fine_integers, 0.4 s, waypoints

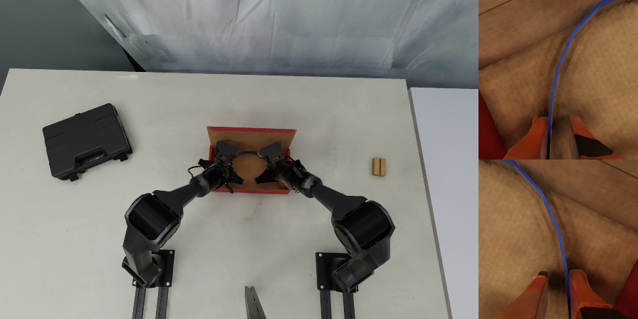R 326 -90 24, 31 17 -94, 43 -90 -2, 17. L 323 74 21, 30 -16 -94, -43 -90 1, 16. Camera 60 22 971, 31 0 -95, 2 -100 0
32642,-9014,2388,-29263,-6508,-5218,1691,32267,7443,2100,29372,-6640,5098,1643

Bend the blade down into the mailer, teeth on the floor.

31737,-9880,6377,-29427,-6583,-5635,1772,31160,8189,5978,29602,-6643,5423,1782
